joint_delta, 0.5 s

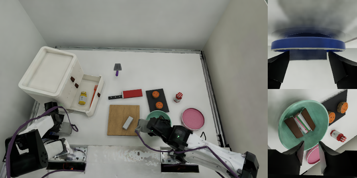R joints 61 46 31 -47 23 -30, 153 -199 118, 55 17 -82, 84 -13 53, 33. L joints 19 70 19 -27 -29 112, 139 470 32, 0 51 -86, -100 -1 0, 90. Camera -89 -42 963, 47 0 -88, 3 -100 2

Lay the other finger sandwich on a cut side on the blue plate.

R500500500500500500501 L472411590308497466501
